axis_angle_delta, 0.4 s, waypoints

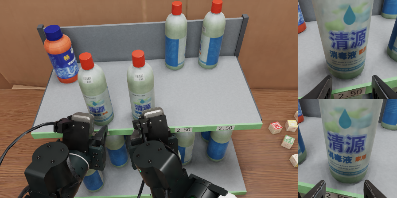R 347 51 301, 94 27 -21, 27 -96 1, 40. L 340 171 301, 96 -17 -22, -17 -99 0, 40. Camera -9 8 793, 67 6 -74, 4 -100 -5

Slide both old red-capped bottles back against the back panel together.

right position: 4.1 0.7 -0.1; rotation: -0.19 0.05 0.98 1.5; gripper: 4.0
left position: 4.3 0.2 -0.1; rotation: 0.01 0.11 -0.99 0.7; gripper: 4.0
